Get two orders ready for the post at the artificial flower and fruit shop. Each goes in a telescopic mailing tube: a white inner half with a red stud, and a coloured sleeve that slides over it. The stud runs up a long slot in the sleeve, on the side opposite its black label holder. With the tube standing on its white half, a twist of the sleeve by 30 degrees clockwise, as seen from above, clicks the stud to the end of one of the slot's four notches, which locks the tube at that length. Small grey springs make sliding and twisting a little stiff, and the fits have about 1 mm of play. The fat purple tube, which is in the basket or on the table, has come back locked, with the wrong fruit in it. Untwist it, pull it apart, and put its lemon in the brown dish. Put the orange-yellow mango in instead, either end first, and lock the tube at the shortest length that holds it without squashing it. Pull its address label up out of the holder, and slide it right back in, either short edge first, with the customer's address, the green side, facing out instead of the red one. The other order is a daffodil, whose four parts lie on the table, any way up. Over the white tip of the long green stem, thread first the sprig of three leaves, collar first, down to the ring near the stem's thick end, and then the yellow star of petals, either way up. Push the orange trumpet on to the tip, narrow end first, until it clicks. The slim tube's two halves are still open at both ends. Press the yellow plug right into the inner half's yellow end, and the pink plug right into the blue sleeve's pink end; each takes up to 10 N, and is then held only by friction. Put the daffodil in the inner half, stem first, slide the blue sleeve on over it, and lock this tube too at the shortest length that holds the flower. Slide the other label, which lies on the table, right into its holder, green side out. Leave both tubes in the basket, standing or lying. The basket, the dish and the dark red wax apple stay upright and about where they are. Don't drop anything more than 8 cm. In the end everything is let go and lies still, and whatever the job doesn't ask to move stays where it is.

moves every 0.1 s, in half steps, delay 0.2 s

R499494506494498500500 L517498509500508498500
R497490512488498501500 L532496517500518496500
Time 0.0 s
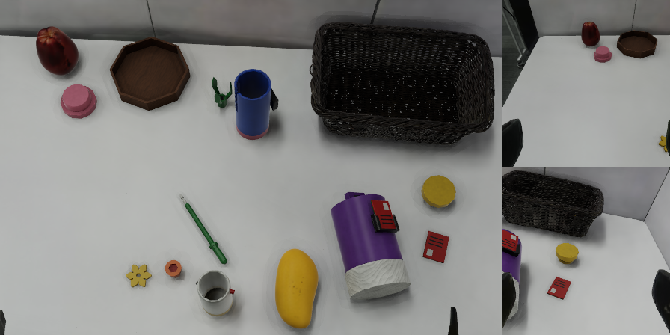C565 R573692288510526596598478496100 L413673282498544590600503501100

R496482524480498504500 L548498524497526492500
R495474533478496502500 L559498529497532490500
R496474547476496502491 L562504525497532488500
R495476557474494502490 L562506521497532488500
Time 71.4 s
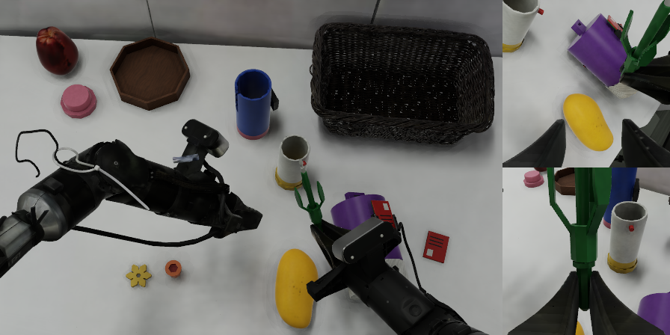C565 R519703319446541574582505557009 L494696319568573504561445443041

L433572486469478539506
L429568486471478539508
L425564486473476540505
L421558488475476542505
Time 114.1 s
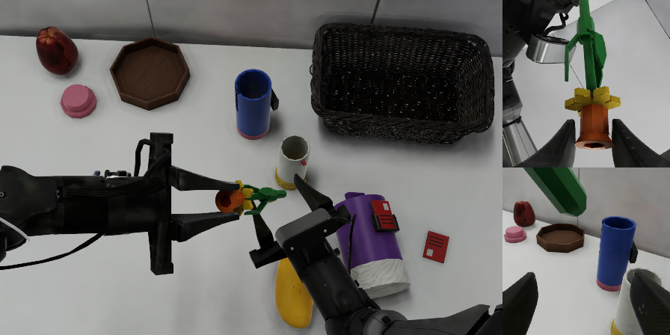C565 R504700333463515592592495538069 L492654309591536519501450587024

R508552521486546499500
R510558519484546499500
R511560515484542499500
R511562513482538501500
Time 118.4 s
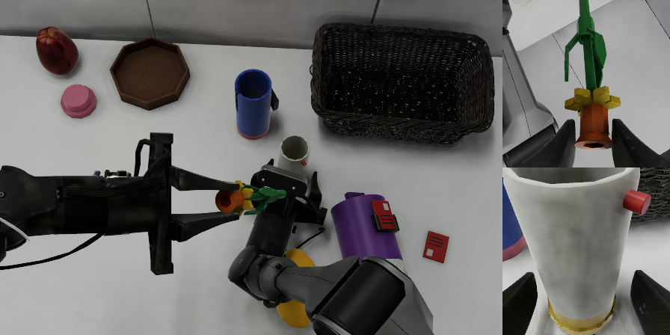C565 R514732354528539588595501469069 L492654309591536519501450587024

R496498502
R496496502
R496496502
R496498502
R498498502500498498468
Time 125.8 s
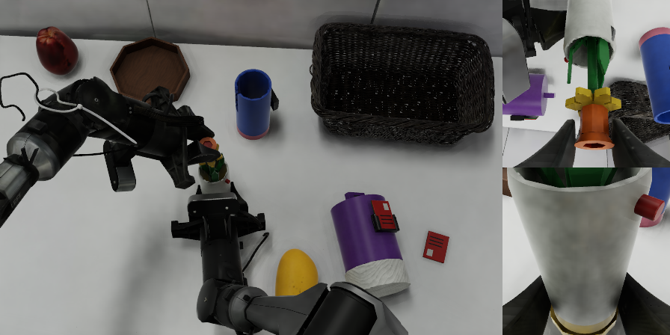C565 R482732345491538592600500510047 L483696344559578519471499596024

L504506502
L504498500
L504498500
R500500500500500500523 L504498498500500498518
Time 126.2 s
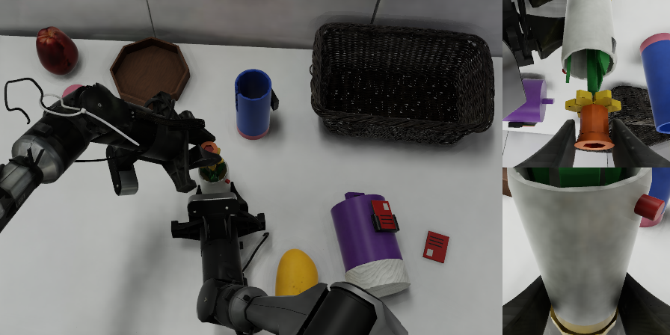C565 R482732345491538592600500510047 L483698344560578519471499596024

R500500500500500500523 L502500498500500500518
R500498502500500500514 L502500500500500500512
R502486506
R505484508
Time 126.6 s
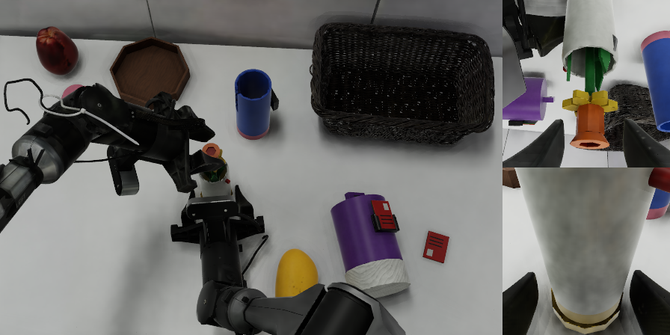C565 R481734344490540591599499511068 L483698344560578519471499596041

R505486508
R504486506
R502486506 L486480495
R502490504 L471462492
R504484478 L461446487
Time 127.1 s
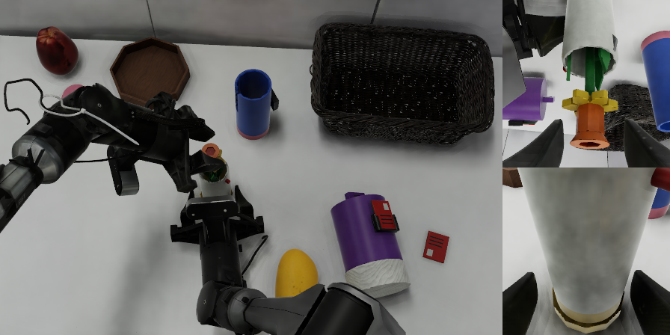C565 R481734344490540591599500511068 L483698344560578519471499596041

R506478453 L456440482
R509478441 L476444498506500501500
R509482439 L496452518510500501500
R509492459 L509458537514498499507
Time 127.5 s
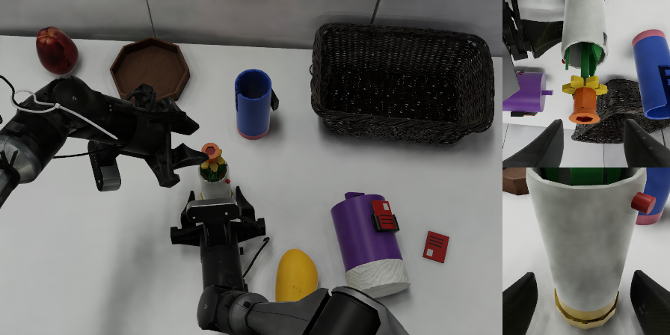C565 R482730340490538592599500511068 L477690344560577521469498595041

R508500479 L516462547516496499507
R507504491 L514472551516496497508
R508506495 L511476555516494497505
R508506495 L505476558516492497507
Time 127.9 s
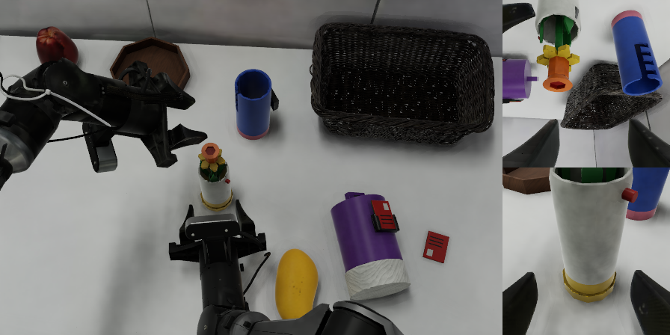C565 R482728336490538592599500511068 L478684351561574529467491594049

R508506495 L499474560516490495506
R506504496 L482474570515486493510
R502502496 L470476577515484491508
L473482560511488493500
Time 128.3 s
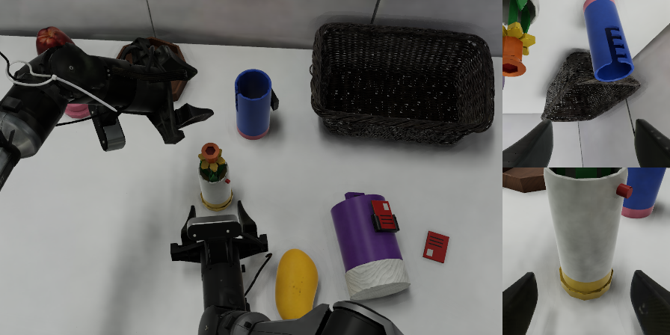C565 R483728335490539592599500511068 L478681360561570537462485591060

L464492555509490491510
L454500556507488489510
L458500550505490490505
L460516545503490490508
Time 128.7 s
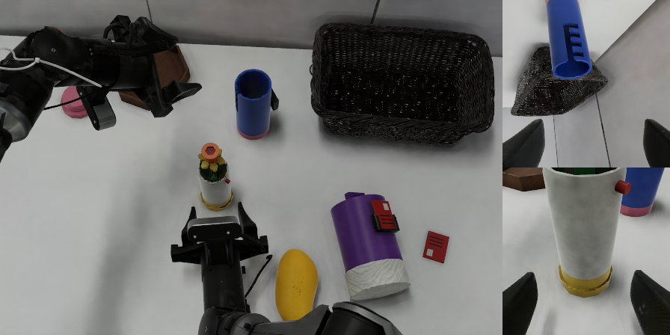C565 R483728335490539592599500510068 L472681370561566545454483587072

L463528541501494488507
L485550531497498486500
L506568524493502487500
L513554513495504490500
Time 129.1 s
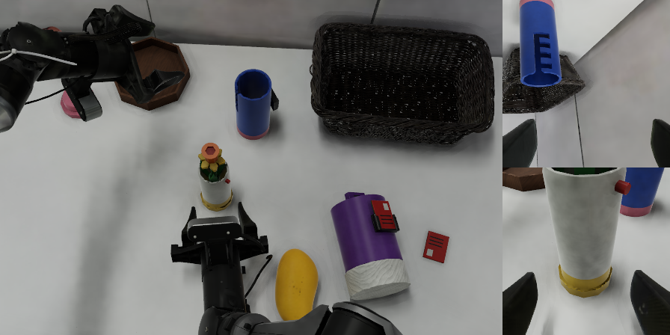C565 R483728335491539592599500510068 L465686378562562548448487585079

L528552504495506492500
L540554499495508492500
L552560496493510493500
L563566489494512495500
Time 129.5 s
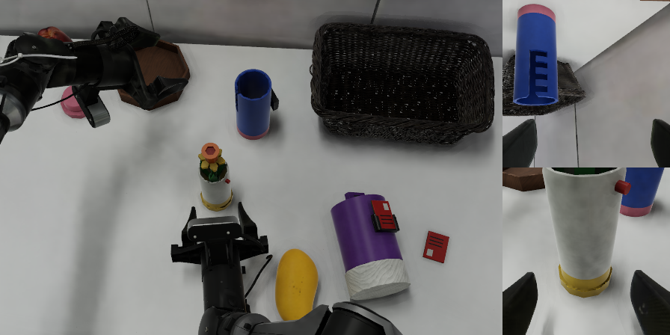C565 R483728335491539592599500510068 L467696380566560545449493586079

L569564484494514497500
L571558484494512497500
L551536488496508498500
L545528490498508498500
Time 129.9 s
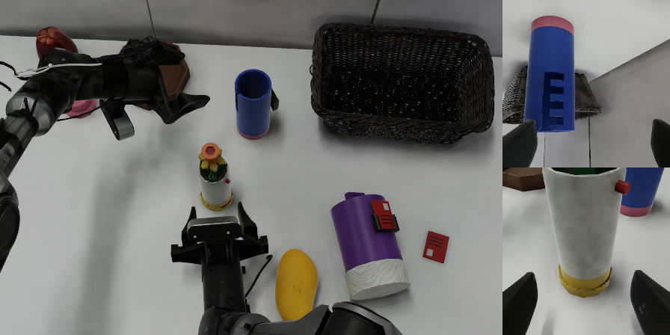C565 R483728335491539592599500510068 L476708378570561538454498589079

L544520492502508498500
L546520492502508498500
L544518492500508498500
L538514495500506500500
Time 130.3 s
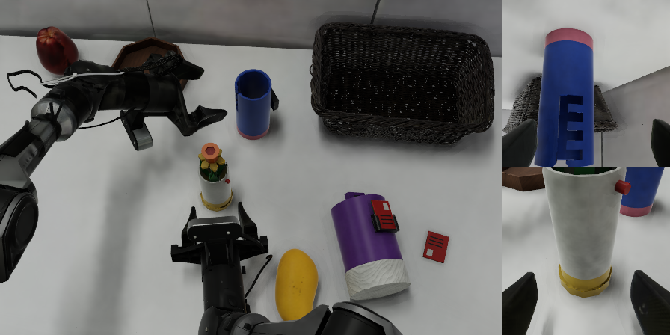C565 R483728335491539592599500510068 L482714376571561534456500590079

L528506498
L524502498
L522502498
L524502498502504498500
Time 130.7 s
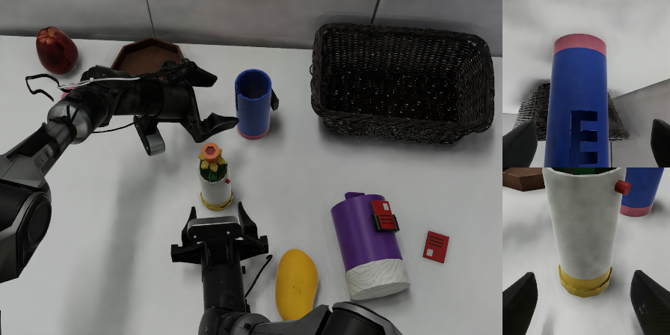C565 R483728335491539592599500510068 L486717376571562533458501591079

L526502498
L526502498
L524500498
L518496499
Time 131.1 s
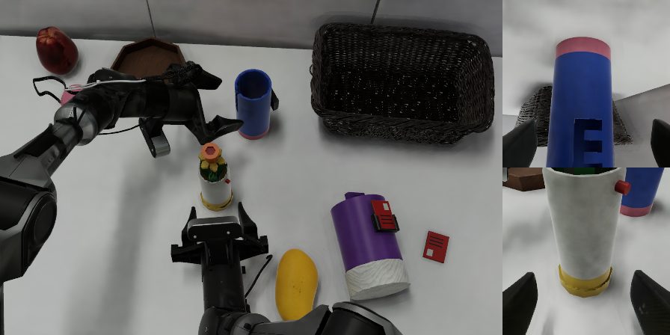C565 R483728335491539592599500510068 L488719375572562532458501591079

L514492499
L512490499
L512490499
L512490499
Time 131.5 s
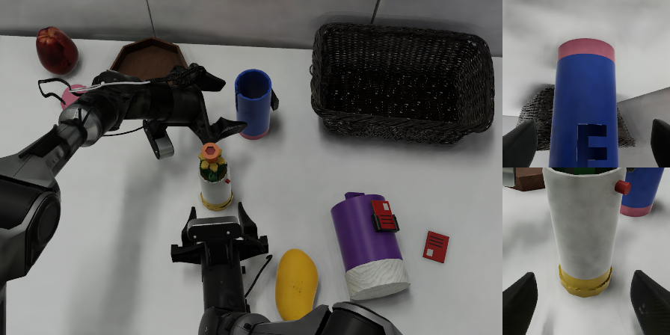C565 R483728335491539592599500510068 L489720375572562532459501591079

L510492499
L506494500
L504496500
hold
hold
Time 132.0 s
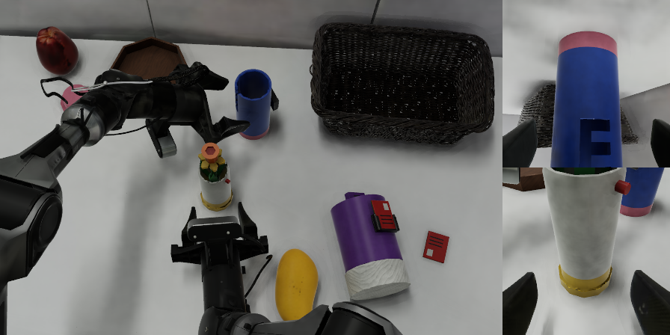C565 R483728335491539592599500510068 L490719375572561532459500591079

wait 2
L516508503
L529514506500502500500
L529516506
L525518506
L519518506
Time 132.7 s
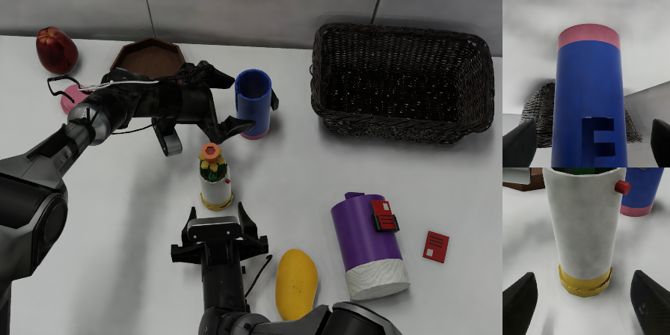C565 R483728335491539592599500510068 L494720376573560531461499592079

L515518507
L513518507
L508514505
L506514505
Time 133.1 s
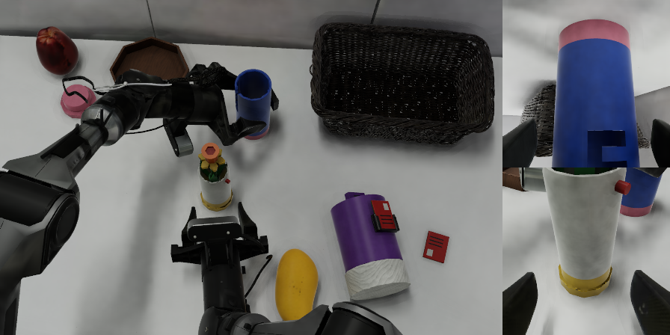C565 R483728335491539592599500510068 L497722377573560531461500592079

L506514505
L509516507
L506512505
L502510502
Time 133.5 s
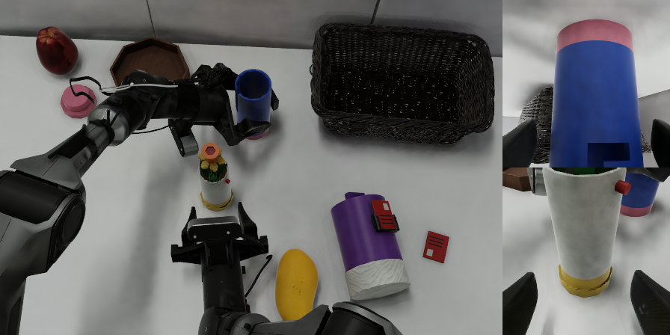C565 R483728335491539592599500510068 L499724378573560531461500592079

L498506500
L496506500
L496506500
L496506500
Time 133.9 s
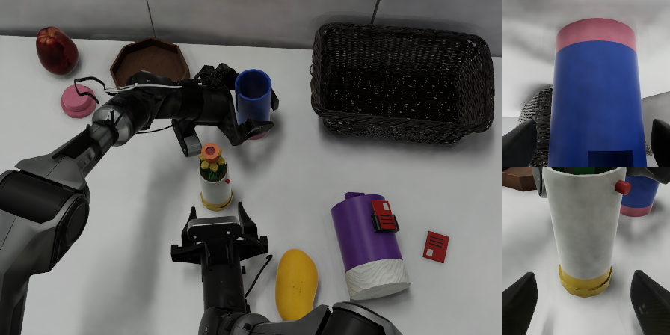C565 R483728335491539592599500510068 L500724378573560531461500592079

L496506500498500502468
L498506500500500500468
L498504500500500500482
L498502500500500500490
L498502500500500500490
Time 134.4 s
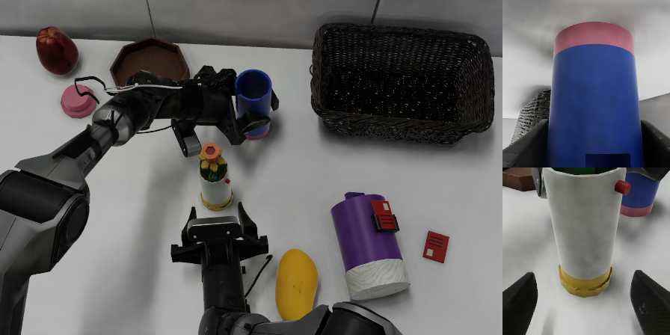C565 R483728335491539592599500510068 L500724378573561531461500592058

L498502500500500500490
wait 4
L498476500
L498452500
L488438505500498498490
L479426514500496498490
L458428528501494494490
L439440537501490494490
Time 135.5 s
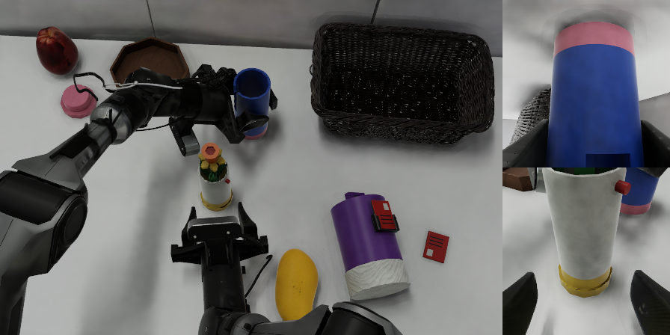C565 R483728335491539592599500510068 L499721378572562531460501592058

L437452535501490494490
L431458534501490494490
L428460532503490494490
L424458530503492494490
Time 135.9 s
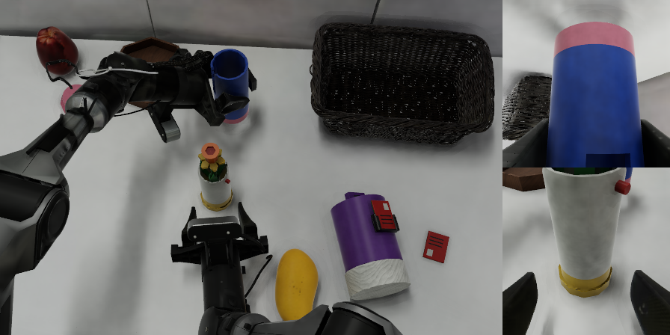C565 R483728335491539592599500510068 L487717384571561536453503588058

L448460520504494496490
L447462514504496496490
L435462515506494496490
L427462514506494496490
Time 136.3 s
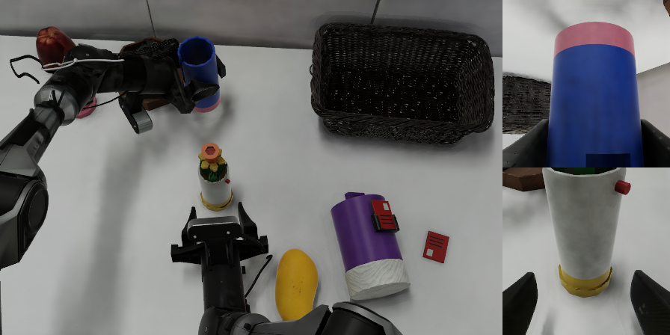C565 R483728335491539592599500510068 L476716388569561540448503585058

L445466511504496496490
L441468509504496498490
L434466505504496498490
L426466504504496498490
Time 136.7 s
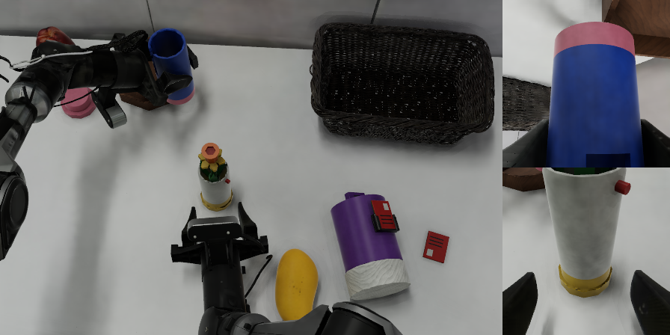C565 R483728335491539592599500510068 L464714391567560543444503583058

L446468500
L440472499504498500490
L430472498504498500490
L423472494504498502490
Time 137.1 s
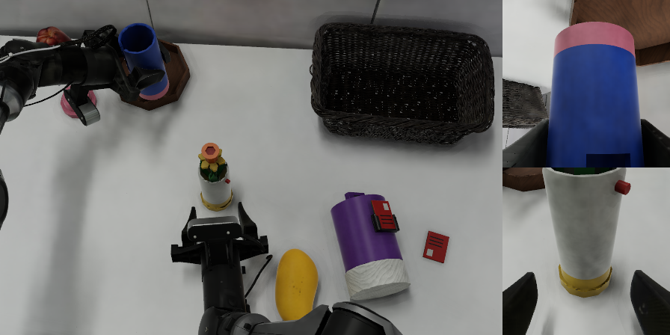C565 R483728335491539592599500510068 L453713392566559546441502581058

L443474493
L439478493
L431480490502500502490
L431480488502500502490
